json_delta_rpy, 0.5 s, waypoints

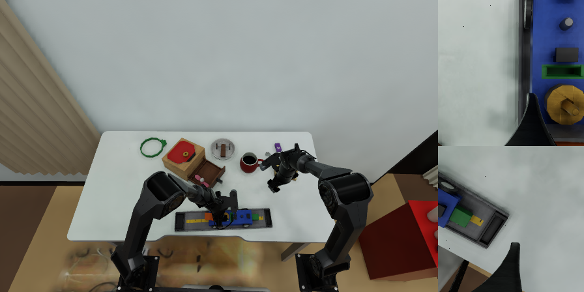R 312 -225 167, 2 -1 -100, 59 -81 2, 74. L 224 2 68, 4 -36 -93, -100 -4 -2, 47. Camera -110 18 1065, 57 1 -82, 0 -100 -1

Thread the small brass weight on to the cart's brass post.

{"right": {"position": {"x": 0.1, "y": -0.1, "z": -0.2}, "grip": 0.75}, "left": {"position": {"x": 52.8, "y": 54.5, "z": 48.6}, "rotation": {"roll": -1.0, "pitch": 3.0, "yaw": 9.0}, "grip": 0.48}}
